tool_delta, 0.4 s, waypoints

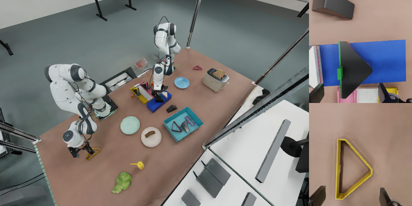R -562 1131 259, 0 100 0, -73 0 68, 84. L 36 1047 802, 1 100 1, -76 1 -65, 84. Camera 1204, 0 83 55, 100 0 0

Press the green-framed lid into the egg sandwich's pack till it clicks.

R500500500500500500501 L514502524499501499501
